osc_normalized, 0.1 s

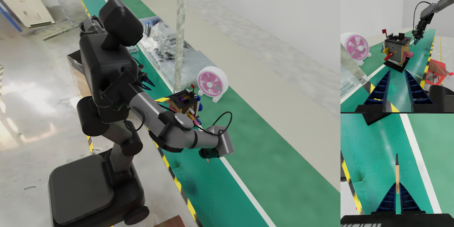R 339 -416 69, 6 31 -95, 95 -31 -4, 8. L 233 114 199, 55 -79 -27, -81 -58 2, 38. Camera -130 -892 1081, 31 62 -73, 90 -43 1

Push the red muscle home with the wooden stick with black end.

[0.011, -0.013, -0.075, -0.017, -0.016, 0.008, 1.00, 0.000, 0.000, 0.000, 0.000, 0.000, 0.000, 0.24]
